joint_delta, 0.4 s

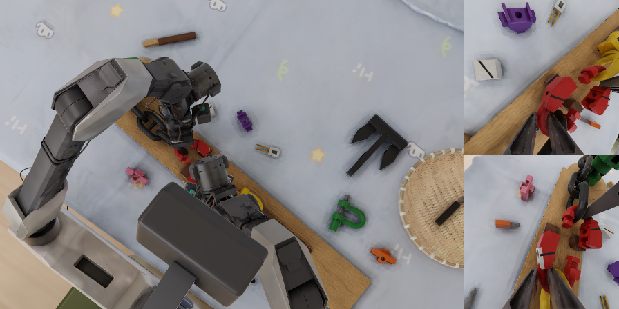R joints 60 129 -87 16 -14 -54, 246 81 53, 15 33 -93, 94 25 24, 15. L joints -18 116 -77 40 -8 27, 307 196 54, -19 -19 -96, -67 -69 27, 15. Camera 167 -38 1190, 15 11 -98, 58 -82 0

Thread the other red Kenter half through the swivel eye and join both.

R509509475521480510485 L500500500500500500485
